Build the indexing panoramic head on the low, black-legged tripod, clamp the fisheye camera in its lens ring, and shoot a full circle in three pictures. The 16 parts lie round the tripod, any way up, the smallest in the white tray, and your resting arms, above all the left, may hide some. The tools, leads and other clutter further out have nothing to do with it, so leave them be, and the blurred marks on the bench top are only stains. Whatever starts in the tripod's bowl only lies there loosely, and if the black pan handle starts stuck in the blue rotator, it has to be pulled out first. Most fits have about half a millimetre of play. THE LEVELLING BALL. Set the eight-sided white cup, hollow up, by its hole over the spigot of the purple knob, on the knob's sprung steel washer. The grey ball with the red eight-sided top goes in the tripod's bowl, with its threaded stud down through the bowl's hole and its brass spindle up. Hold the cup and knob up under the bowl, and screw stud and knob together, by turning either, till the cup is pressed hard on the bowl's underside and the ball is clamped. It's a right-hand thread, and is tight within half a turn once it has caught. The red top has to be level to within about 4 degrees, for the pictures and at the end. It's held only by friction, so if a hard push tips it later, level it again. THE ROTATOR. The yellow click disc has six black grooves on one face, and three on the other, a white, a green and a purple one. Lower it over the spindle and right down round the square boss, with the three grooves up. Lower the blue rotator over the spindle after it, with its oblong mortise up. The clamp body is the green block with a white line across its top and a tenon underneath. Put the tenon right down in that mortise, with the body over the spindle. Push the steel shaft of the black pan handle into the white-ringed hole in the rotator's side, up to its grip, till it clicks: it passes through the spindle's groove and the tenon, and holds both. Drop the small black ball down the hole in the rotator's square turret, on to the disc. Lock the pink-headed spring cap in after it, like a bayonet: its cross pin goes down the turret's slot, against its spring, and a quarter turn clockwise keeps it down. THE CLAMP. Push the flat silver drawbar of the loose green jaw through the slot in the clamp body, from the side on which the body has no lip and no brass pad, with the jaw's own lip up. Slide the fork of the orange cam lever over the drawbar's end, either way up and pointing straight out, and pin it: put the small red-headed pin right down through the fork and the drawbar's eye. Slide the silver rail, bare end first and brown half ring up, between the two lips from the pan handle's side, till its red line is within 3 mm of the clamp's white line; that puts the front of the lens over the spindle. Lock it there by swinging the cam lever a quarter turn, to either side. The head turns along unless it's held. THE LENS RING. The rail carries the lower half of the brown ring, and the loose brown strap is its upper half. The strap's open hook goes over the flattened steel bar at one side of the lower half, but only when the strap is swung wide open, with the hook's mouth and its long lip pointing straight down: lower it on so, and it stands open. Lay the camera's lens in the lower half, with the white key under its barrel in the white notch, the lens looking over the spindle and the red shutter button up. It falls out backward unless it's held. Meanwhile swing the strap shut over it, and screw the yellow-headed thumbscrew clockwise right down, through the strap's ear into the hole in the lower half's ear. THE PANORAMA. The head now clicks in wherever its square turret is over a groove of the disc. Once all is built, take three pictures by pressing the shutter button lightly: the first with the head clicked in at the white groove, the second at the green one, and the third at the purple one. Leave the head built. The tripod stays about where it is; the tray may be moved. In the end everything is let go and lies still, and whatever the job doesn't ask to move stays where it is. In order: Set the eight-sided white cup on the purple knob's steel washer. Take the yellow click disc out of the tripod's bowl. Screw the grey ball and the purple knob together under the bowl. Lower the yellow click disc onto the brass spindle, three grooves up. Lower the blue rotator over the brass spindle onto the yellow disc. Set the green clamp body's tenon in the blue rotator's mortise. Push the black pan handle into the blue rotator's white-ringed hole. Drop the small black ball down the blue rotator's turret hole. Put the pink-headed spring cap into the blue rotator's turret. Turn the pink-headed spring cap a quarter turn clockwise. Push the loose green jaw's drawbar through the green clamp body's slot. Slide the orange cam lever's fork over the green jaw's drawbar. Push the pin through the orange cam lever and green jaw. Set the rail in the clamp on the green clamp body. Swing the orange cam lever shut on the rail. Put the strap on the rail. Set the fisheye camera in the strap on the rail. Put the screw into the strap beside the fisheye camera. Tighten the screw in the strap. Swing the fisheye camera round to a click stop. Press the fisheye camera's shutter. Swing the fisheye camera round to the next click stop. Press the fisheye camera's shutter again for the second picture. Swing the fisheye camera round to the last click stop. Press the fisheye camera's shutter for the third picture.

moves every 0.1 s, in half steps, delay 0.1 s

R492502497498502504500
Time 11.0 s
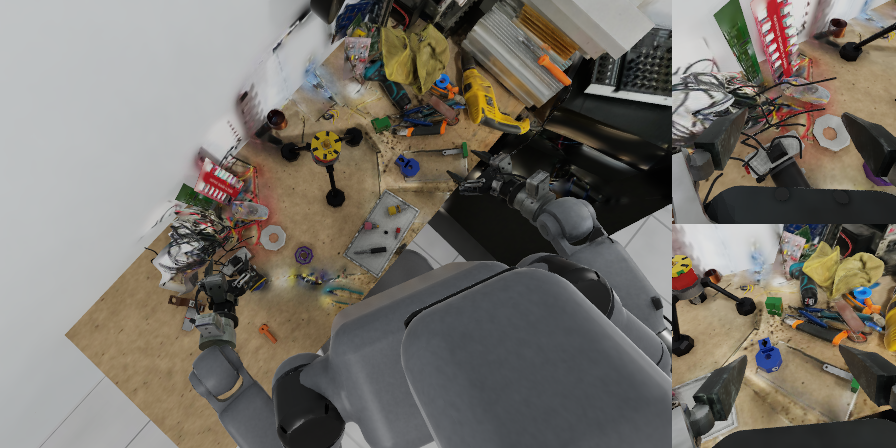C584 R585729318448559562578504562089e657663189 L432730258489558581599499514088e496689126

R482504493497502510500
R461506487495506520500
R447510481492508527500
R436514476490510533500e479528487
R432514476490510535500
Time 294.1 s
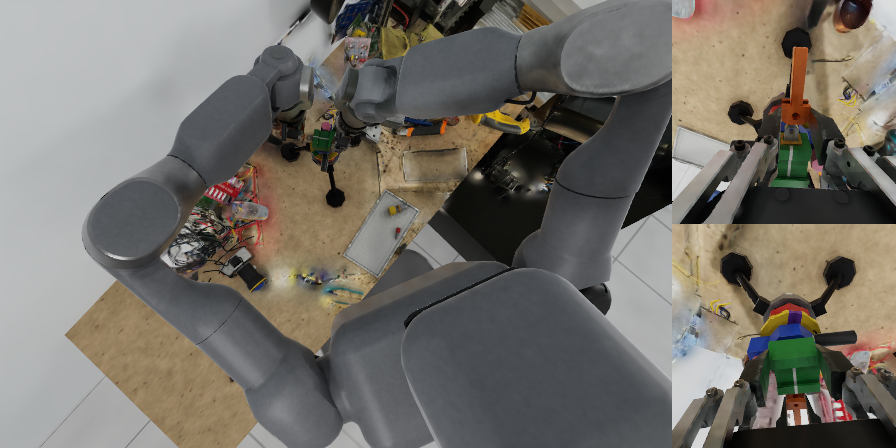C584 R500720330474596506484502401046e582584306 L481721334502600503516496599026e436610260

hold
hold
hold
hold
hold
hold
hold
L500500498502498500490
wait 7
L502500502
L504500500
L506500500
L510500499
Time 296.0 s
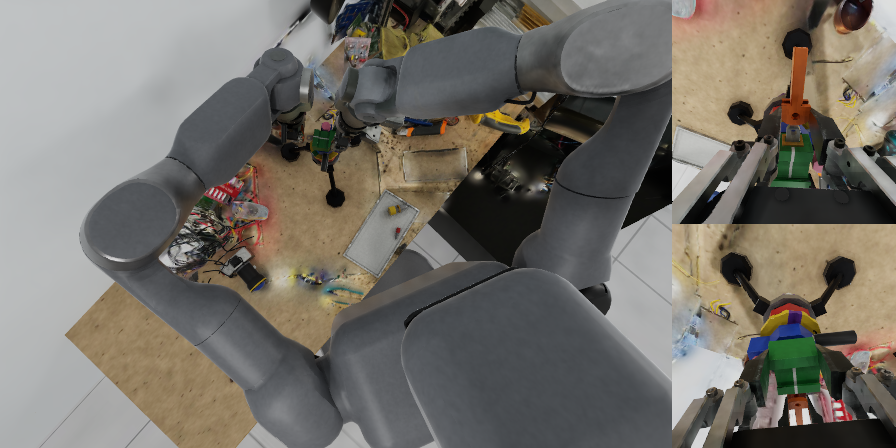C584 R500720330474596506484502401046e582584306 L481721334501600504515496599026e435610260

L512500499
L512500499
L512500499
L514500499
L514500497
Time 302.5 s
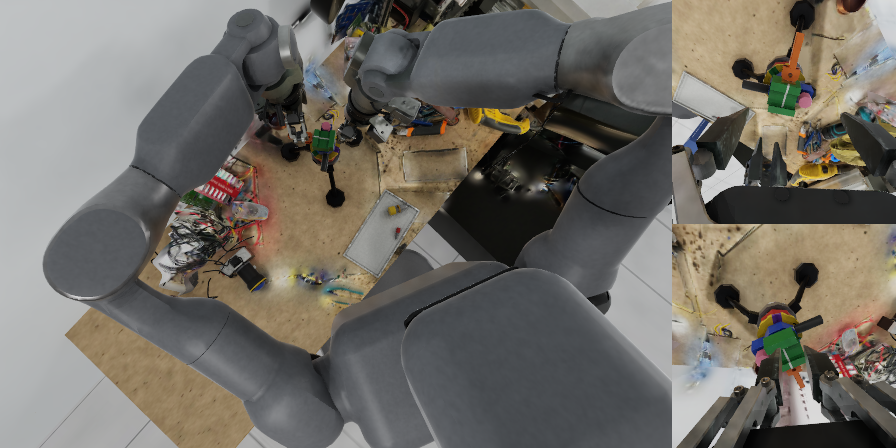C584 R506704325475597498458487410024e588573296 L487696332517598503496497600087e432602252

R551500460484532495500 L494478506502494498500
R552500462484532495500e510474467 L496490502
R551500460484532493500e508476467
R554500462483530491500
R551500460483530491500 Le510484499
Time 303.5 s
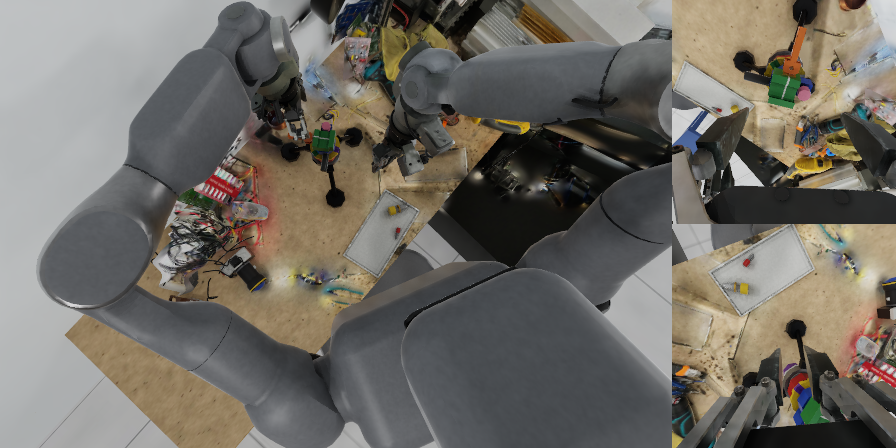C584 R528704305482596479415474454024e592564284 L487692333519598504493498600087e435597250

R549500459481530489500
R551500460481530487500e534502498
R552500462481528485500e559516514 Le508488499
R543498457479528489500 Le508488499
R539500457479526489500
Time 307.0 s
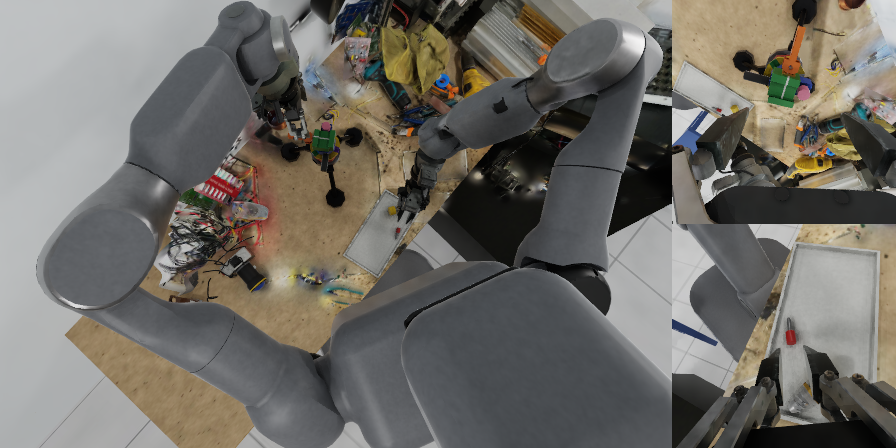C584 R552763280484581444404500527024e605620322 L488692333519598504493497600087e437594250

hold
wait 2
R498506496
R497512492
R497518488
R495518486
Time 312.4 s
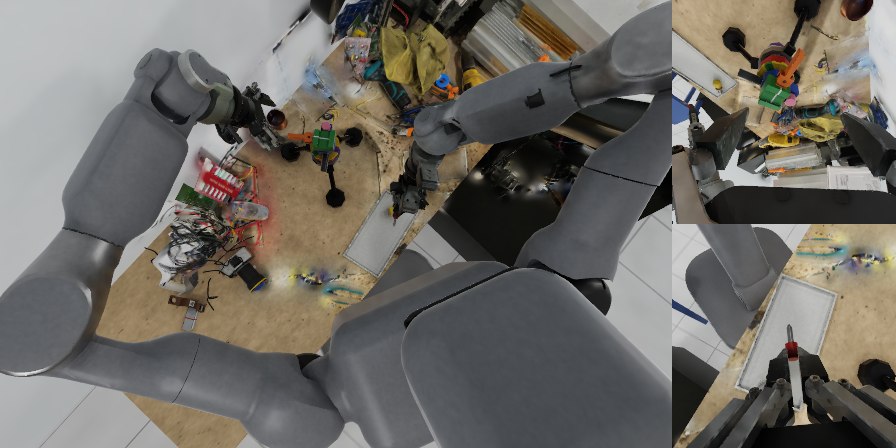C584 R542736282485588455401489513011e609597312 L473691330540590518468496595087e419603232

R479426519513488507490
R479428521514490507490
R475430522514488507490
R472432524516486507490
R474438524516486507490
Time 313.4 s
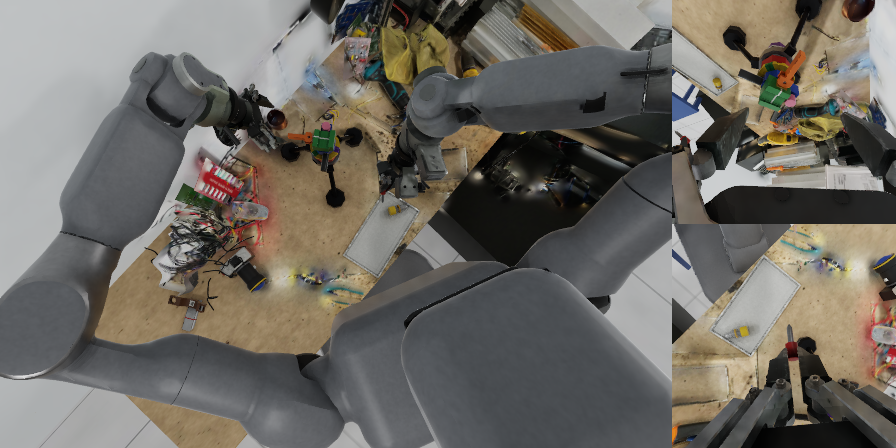C584 R530705293481595476404478485011e614577295 L472692330541590518467496594087e418603231

R470454528519484509490
R466464530521484509490
R458470535525480510490e504504502
R451480539527476512490e503510510
R450490537525476514490
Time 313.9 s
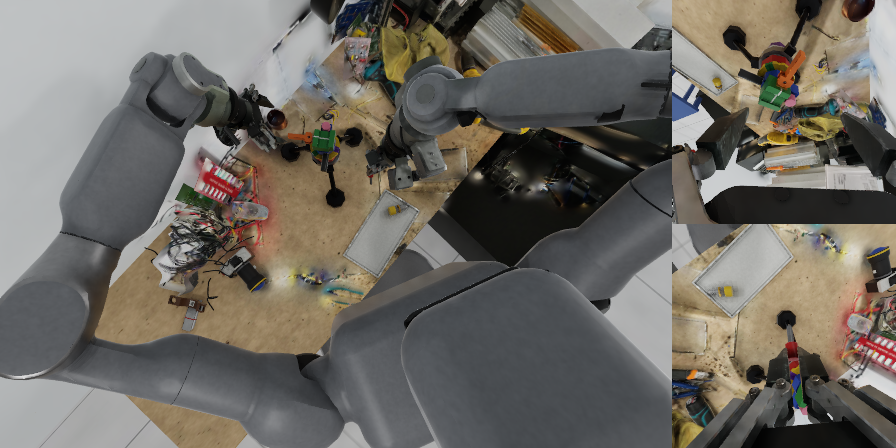C584 R521696302476597493410475464011e615575292 L472692330541590518467496594087e418603231

R452500535523478515490
R454504535523478513490
R456516533525476510490
R454522533525476512490
R456532529523478511490
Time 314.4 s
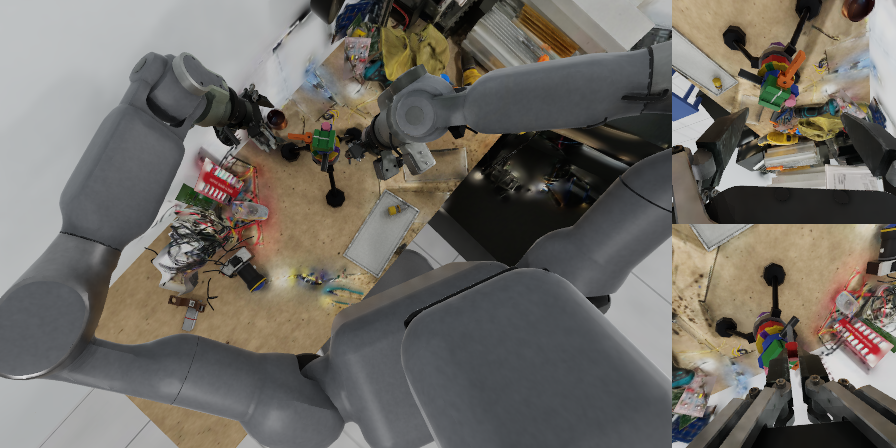C584 R507697314463592511425478438011e612579298 L472692330541590518467496594087e418603231

R458536529523478511490
R458534529525476510490
R460534531523478511490
R460530533523478511490
R462528535523480511490
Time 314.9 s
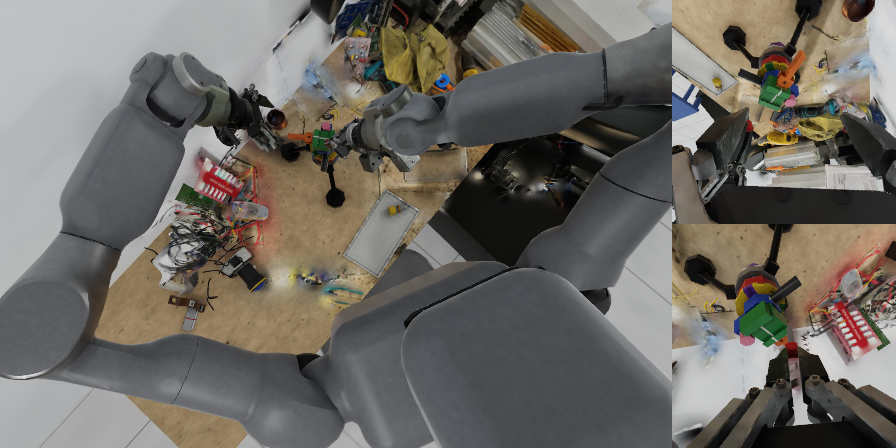C584 R496702323451584522441486421011e607584304 L472692330541590518467496594087e418603231

R479518519512488505490e477506510
R485518515510490503490e478504507
R478510526516488505490
R480514523514488505490
R489512515508492503490
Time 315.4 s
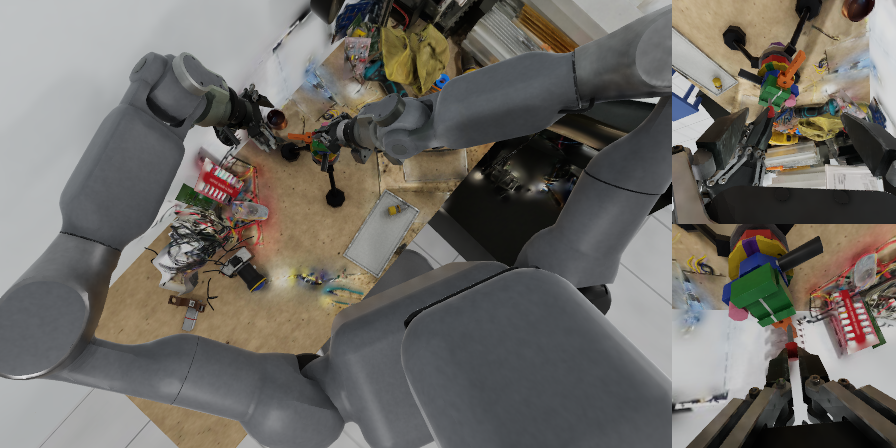C584 R488705329442577527453495412011e601587308 L472692330541590518467496594087e418603231

R495514512504496502490
R493514511506496502490
R493514511506496502490
R497514508504496500490
R497512510504496500490
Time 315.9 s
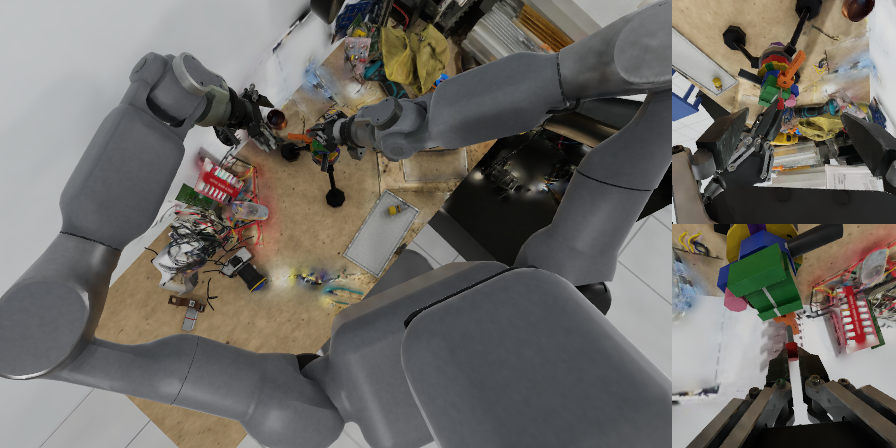C584 R485707331438573528458499409011e599589310 L472692330541590518467496594087e418603231

R498508506
R500512504
R500512504502500502490
R500512504
R506512502
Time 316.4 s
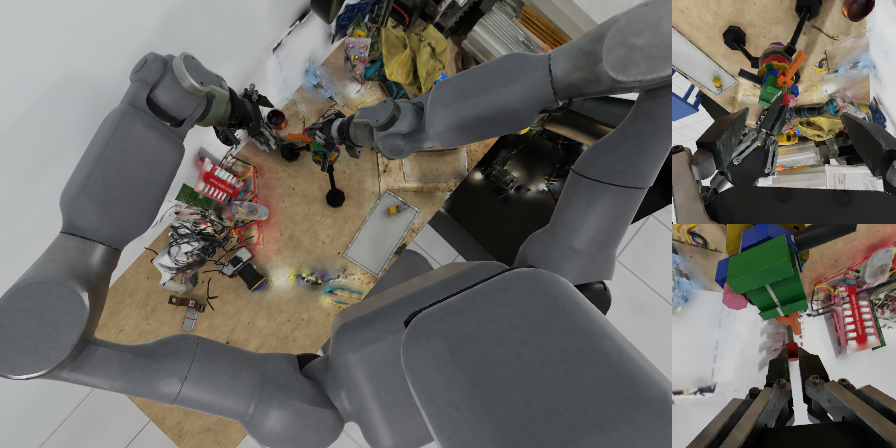C584 R484709332437572529459501409011e597591311 L472692330541590518467496594087e418603231

R504506502
R504504502
R504504502
R504504502
R504502502
R504502502
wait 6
R500502502
R500504502
R500504500
R500506500
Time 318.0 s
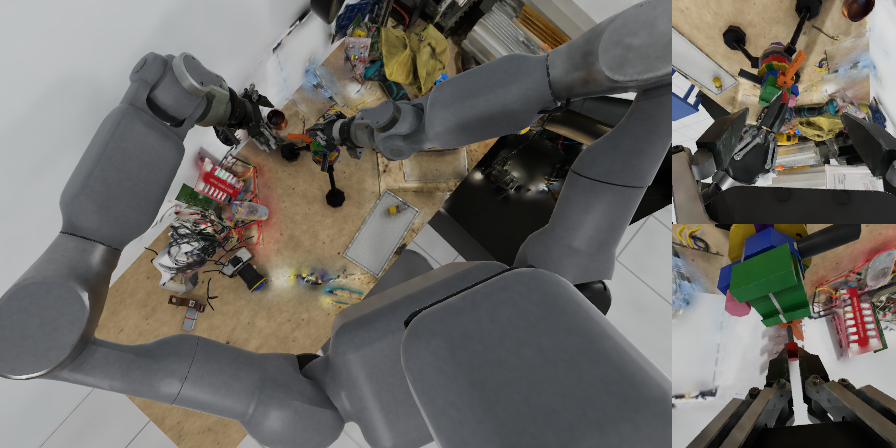C584 R484710332437572529459501409011e597591311 L472692330541590518467496594087e418603231

R498508500
R498508500
R498506502
R500506502
R500508502
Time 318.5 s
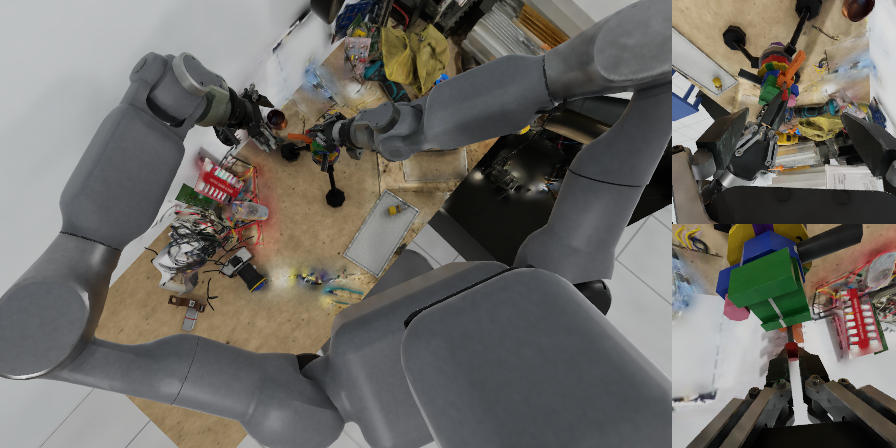C584 R484712332437572529459501409011e596592312 L472692330541590518467496594087e418603231

R500510500
R498512500
R498514500
R500510502
R500510502
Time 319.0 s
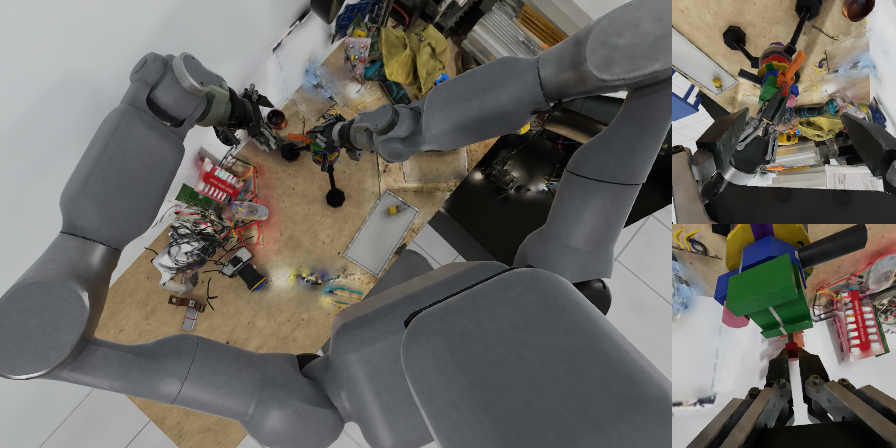C584 R484714332437572529459501409011e595593313 L472692330541590518467496594087e418603231

R500512500
R500510500
R500510500
R498508502
R498508502
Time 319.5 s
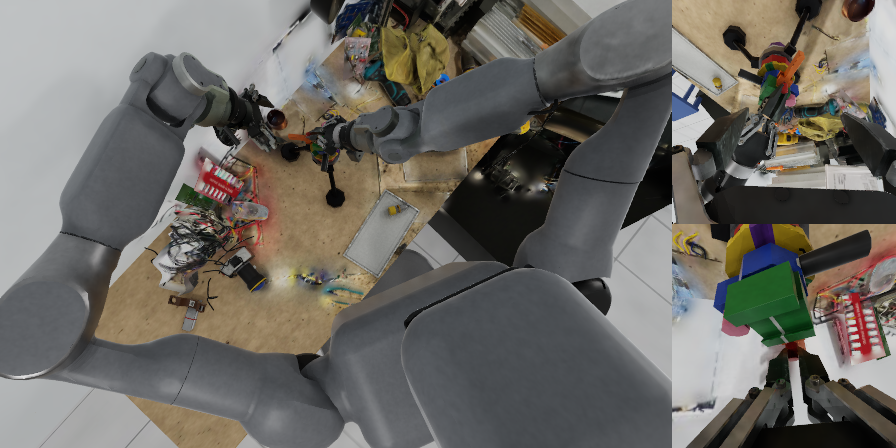C584 R484716332437572529459501409011e594594313 L472692330541590518467496594087e418603231

R498508502
R500506500
hold
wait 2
R498500500500500500514
R500500500500500500509
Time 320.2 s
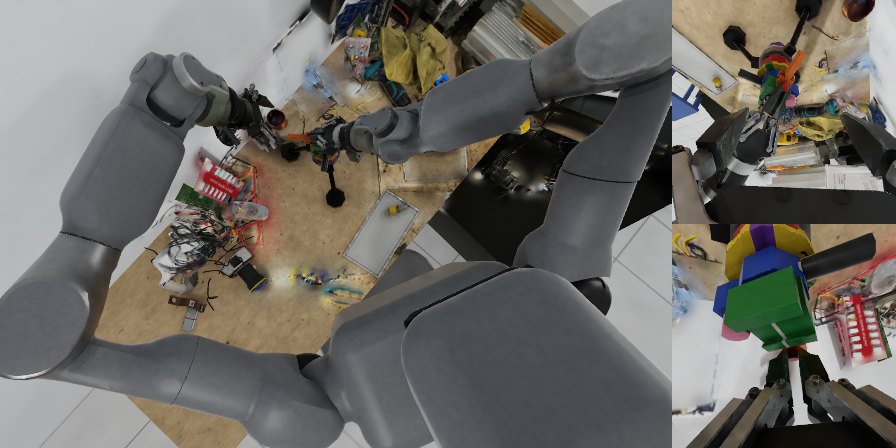C584 R484717332437572529459501409012e594595314 L472692330541590518467496594087e418603231

R500500500500500500507
hold
hold
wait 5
R504494498 L498500496500496498460
R510488495 L497500492498494494460
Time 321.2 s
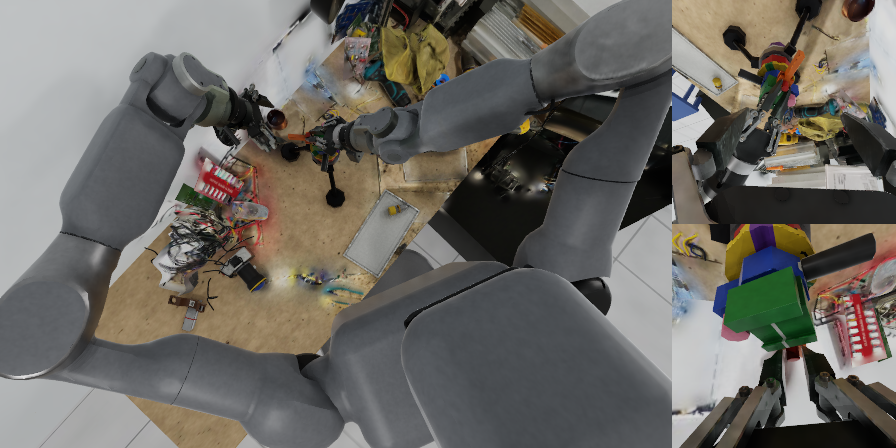C584 R484717332437572529459501409020e595595313 L472692330541590518466496594083e417604231

R529468488500498496500 L495500484495486484469
R545452483500496494500 L493502478493480478488
R527460488 L491504485495488486500
R529460490500498494540 L495504486495490488500
R543454483497494488540 L497502482495486484500
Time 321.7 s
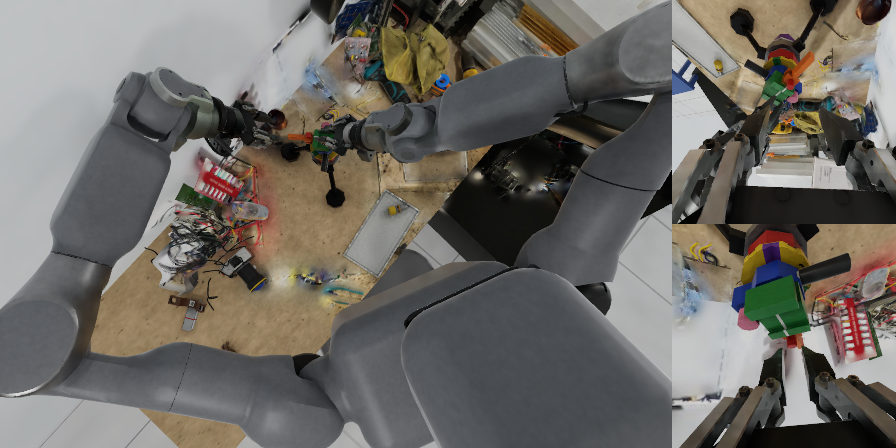C584 R493710329441576527461502408029e603587307 L471691326550584520456505590049e413608224

R545440485499494488540 L491504479493484482500
R545440487501494488540 L493504478493484482500
R545442483501492486529 L492504476493482480500
R539450487501494490517 L493504480493484482500
R528458492502496494505 L492504476493482480500
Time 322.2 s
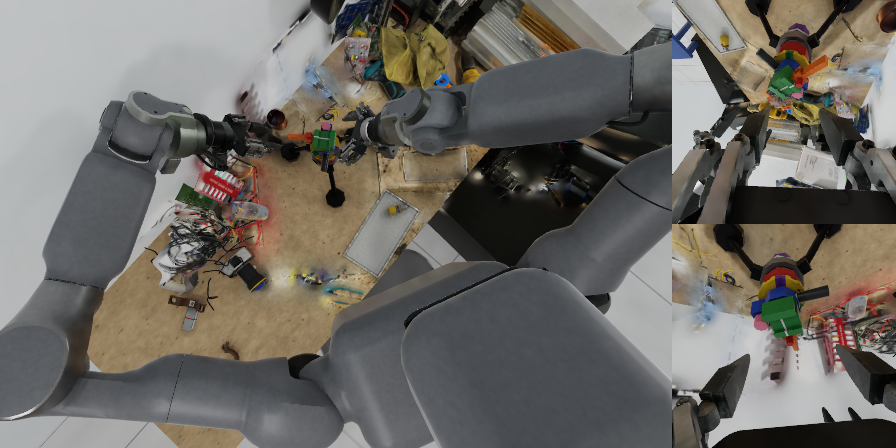C584 R503699325448582523467505406086e612579297 L469692322559577523445517582049e409613216

R526468492500496494500 L490504473492478474500
R512478497 L486506469490476473500
R502490500 L490508469488476473500e489520451
L490508469488476473500e493518448
L486508469490476475500
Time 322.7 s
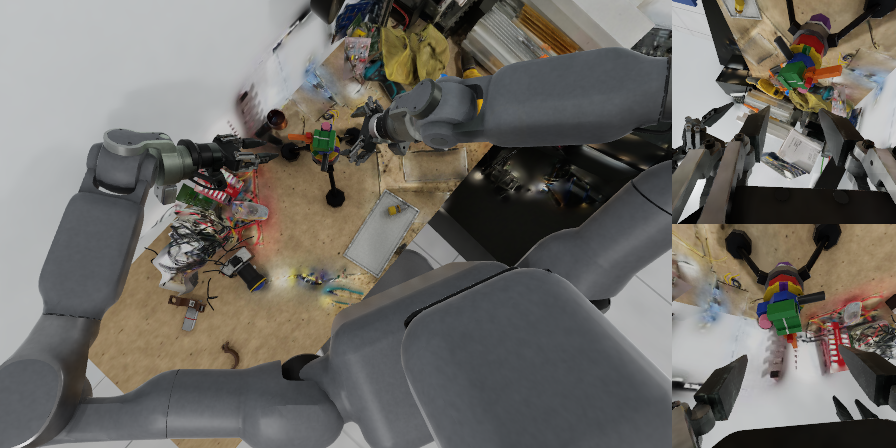C584 R507694324451584522469506405088e617576292 L467692315571564531437537568049e405620204

L486504471490476475500
L490506469490476473500
L490508469490476473500
L490508467488476473500
L492508466488476473500
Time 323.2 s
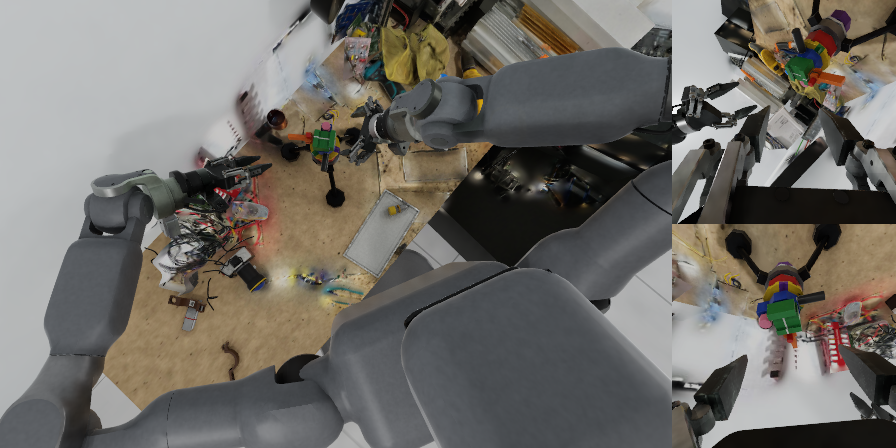C584 R507694323451584522469507405088e617576292 L463692308576547544435560548049e404629187

L492506468490476473500
L492508468490478473500
L490508469490478473500
L490508467488476473500
L490508465488476473500
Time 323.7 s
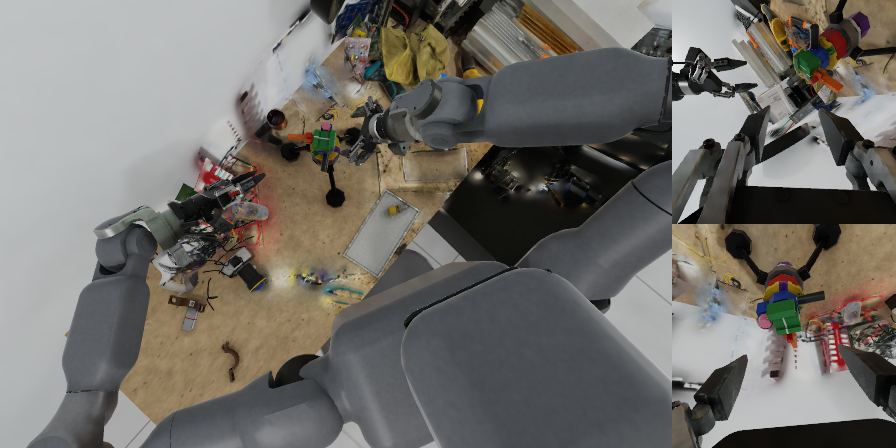C584 R507694323451584522469506405088e617576292 L460692301575534557443576531049e407635173

L491508456492478472500
L489510451496478472500
L486512439500478472500
L483512431502478472500
L491510453501486482500
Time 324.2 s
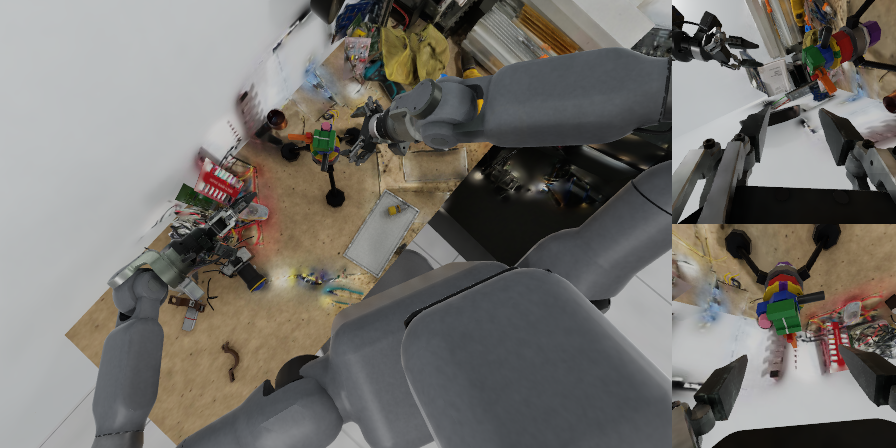C584 R507694323451584522469506405088e617576292 L455694287567516572460590517049e416644152

L491510454501486482500
L488506443505482478500
L489514449501486482500e530488462
L491512454501488482500e518476477
L489506455503486480500
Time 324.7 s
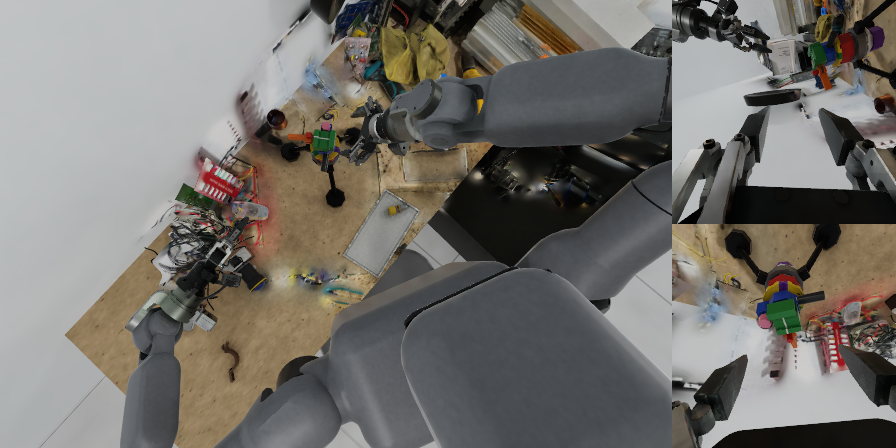C584 R507694323451584522469506405088e617576292 L453695277560505580472595515048e426646140

L487514453501484480500
L491510462501486482500
L492508470501488482500
L494508474501490482500e506488494
L495508478501492486500e502488498
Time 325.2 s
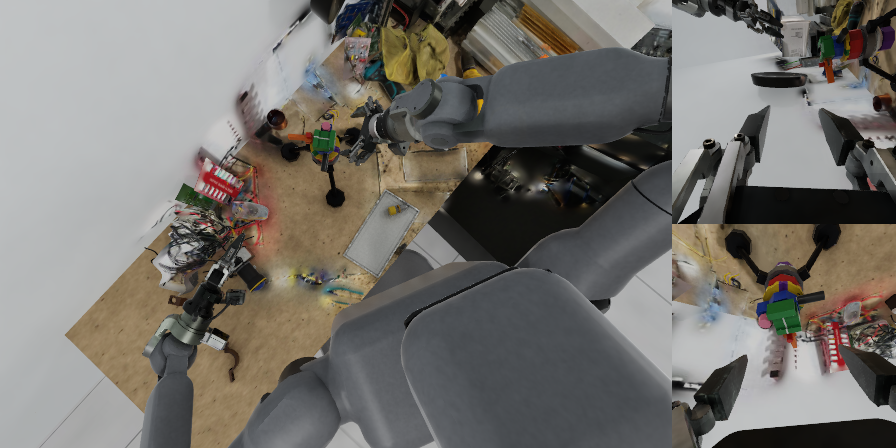C584 R507694323451584522469506405088e617576292 L450697268550494586486598515048e431644134

L497510482499492488500
L495506486499492488500
L497504486499492488500
L497504488499494488500
L497506488499494488500
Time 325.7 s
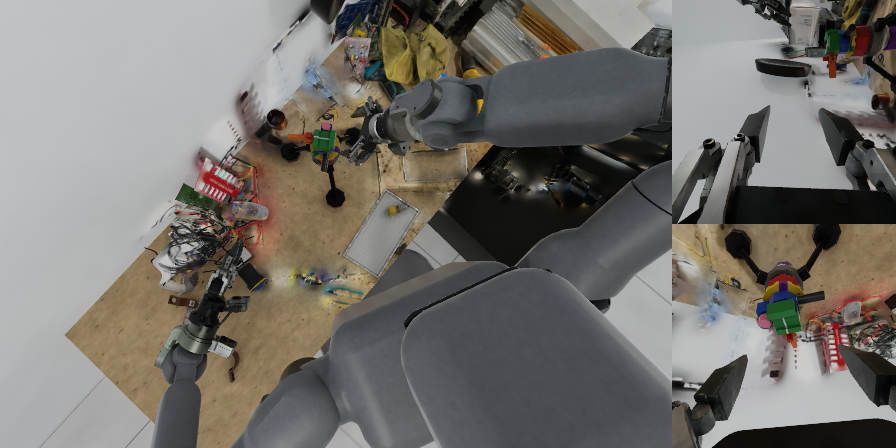C584 R507694323451584522469506405088e617576292 L448698264543489590495599514048e433643133

L497506490499494490500
L497504492500496494500
hold
hold
hold
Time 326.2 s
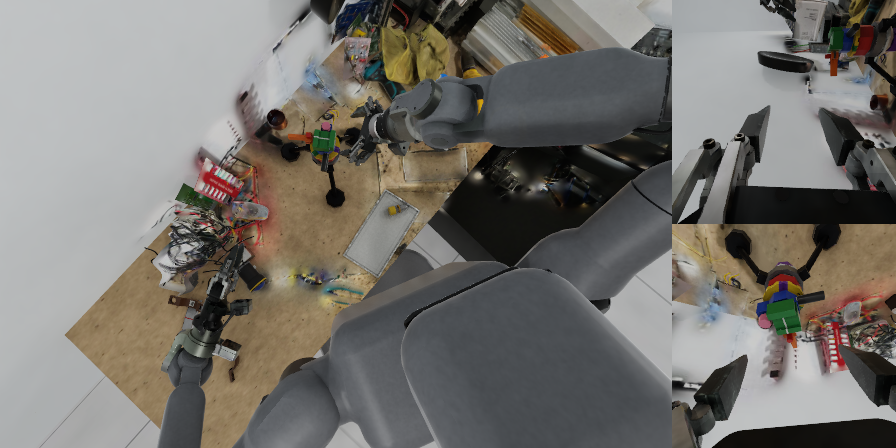C584 R507694323451584522469506405088e617576292 L448698262540487591500599514048e434643131

hold
L495504486499492486500
L490508475500482474500
L492514466498480468500
L492512468500480468500
L492512468500480468500e513500489
L492512468500480468500e517500489
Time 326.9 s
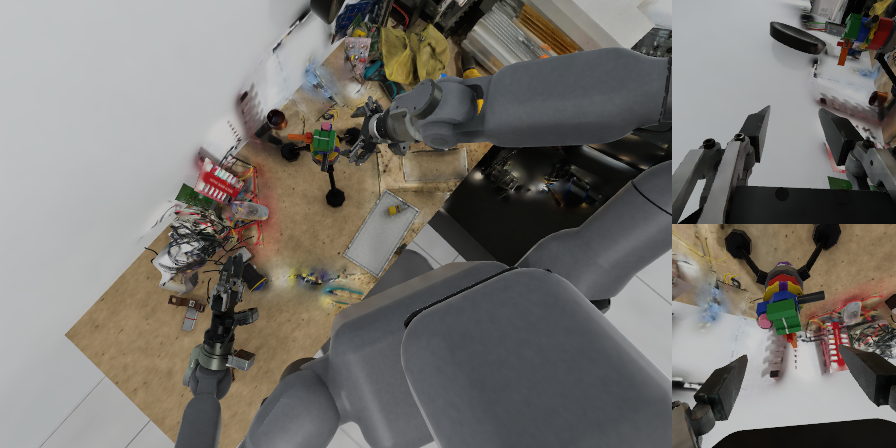C584 R507694323451584522469506405088e617576292 L444700255518479596524596516048e438643128

L492512468500482468500
L492512468500482468500
L490510469500480468500
L490508469500480468500e544506471
L490516471502480468500e548514473
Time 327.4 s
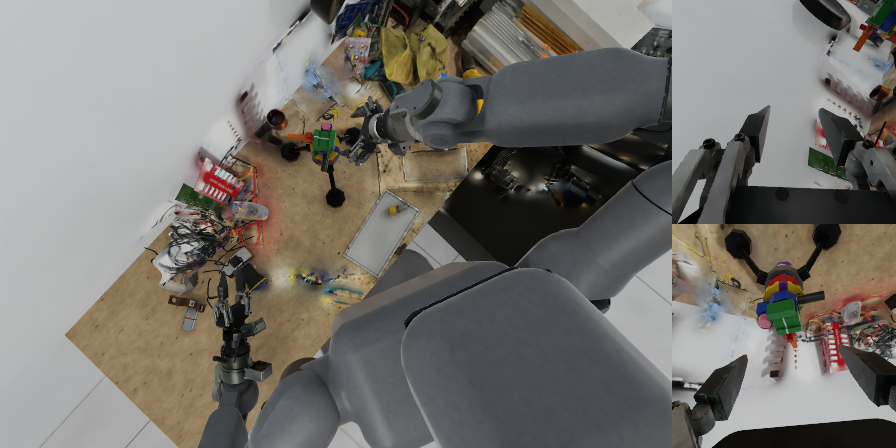C584 R507694323451584522469506405088e617576292 L441703247495478597546586522048e444645124

L488522473502478468500
L484532475504478470500
L480538475506478472500
L476546478508476473500e561558480
L476548478508474473500e573560479
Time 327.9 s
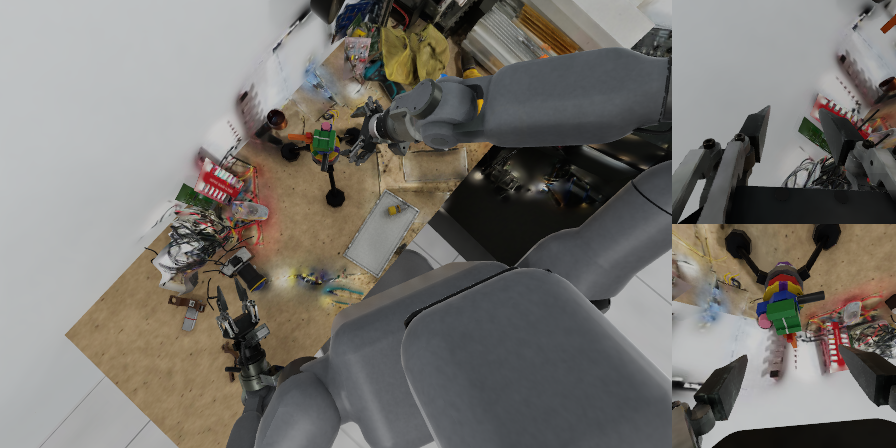C584 R507694323451584522469506405088e617576292 L437710240472479594561572534048e454650120

L476550478508474473500
L479550479506476474500
L477550480506476474500e564544492
L479550479508476473500e572544493
L476548478508476473500
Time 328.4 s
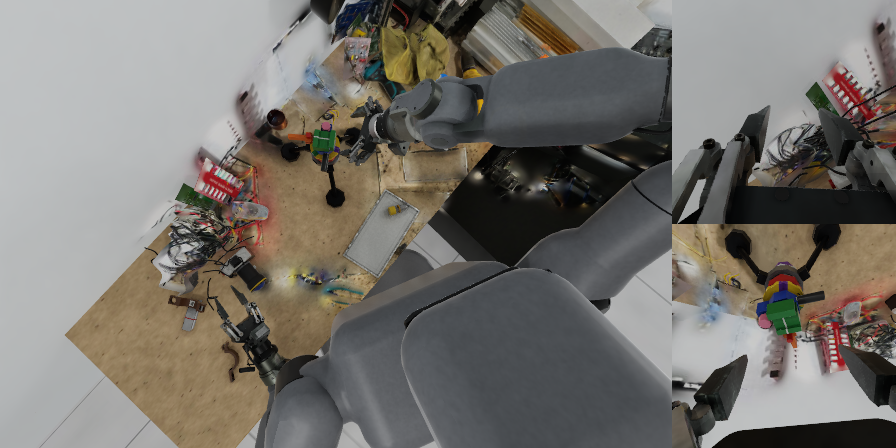C584 R507694323451584522469506405088e617576292 L430723234446484583566553553048e469663117

L477548480508476473500
L479548479508476473500e554532502
L481550481508478473500e564532502
L474546478506476474500
L472544478506476476500
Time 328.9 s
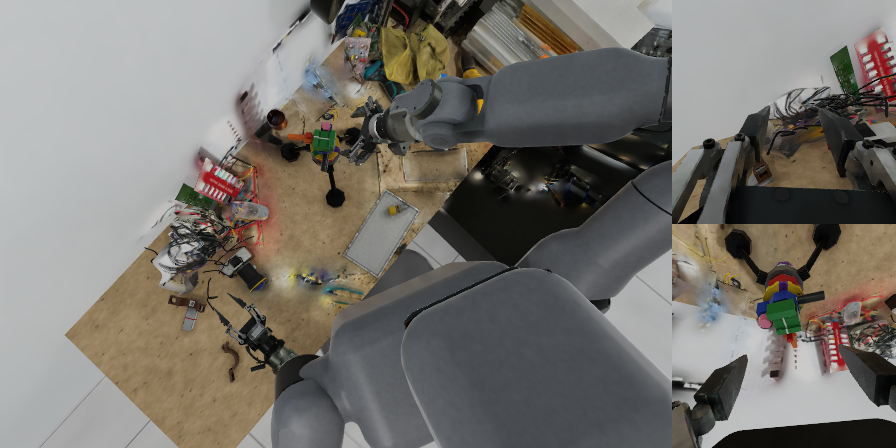C584 R507694323451584522469506405088e617576292 L423738226424497565561531573048e484672117

L479544483508476475500e553526509
L479546483508476473500e565528510
L472544478508474473500
L473540480508476475500
L486522495505488488500e533516510
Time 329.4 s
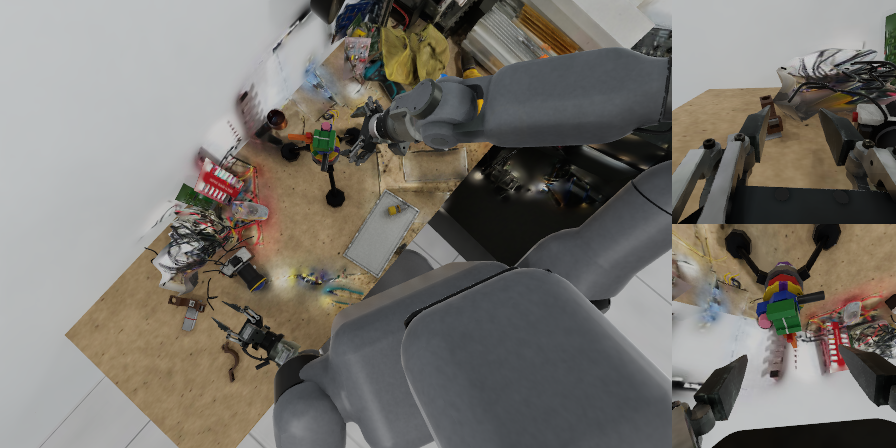C584 R507694323451584522469506405088e617576292 L417750219412513546548512587048e493677119

L490520497505490488500e539516509
L481524487505484486500
L479522491505486488500
L488510499504494494500
L486508501502496496500
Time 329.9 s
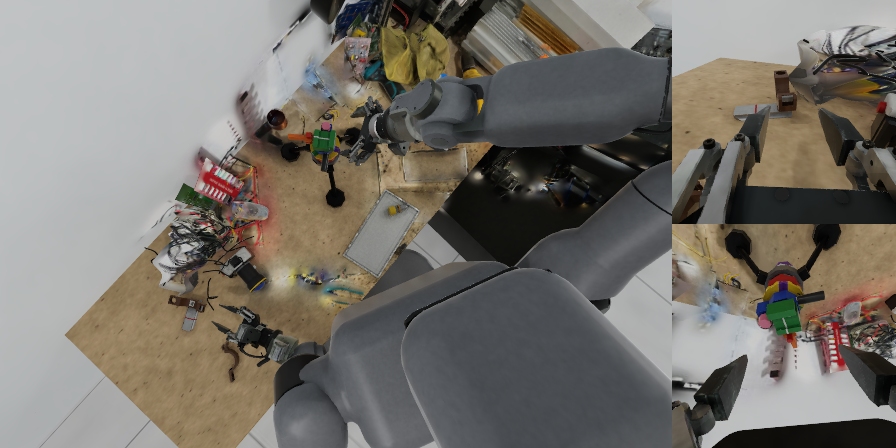C584 R507694323451584522469506405088e617576292 L415756217410521539540504591048e498680121

L484510501502494494500e511510507
L484506503502496496500e513512507
L486504501502496496500
L486506501
L490500505502498498500
